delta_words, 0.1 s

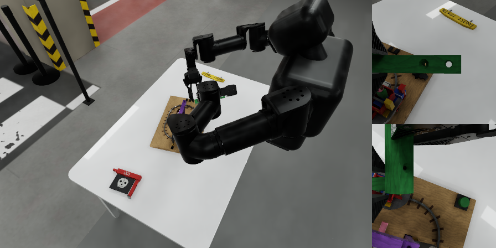R 59 879 881, 18 91 -37, -98 14 -12, 26. L 113 845 857, 5 77 63, 18 62 -77, 20. Camera 1082, 0 78 63, 100 0 0

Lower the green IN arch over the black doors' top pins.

R right 0 tipaway 0 open 1 L up 2 near 7 tipnear 1 ccw 2 close 20
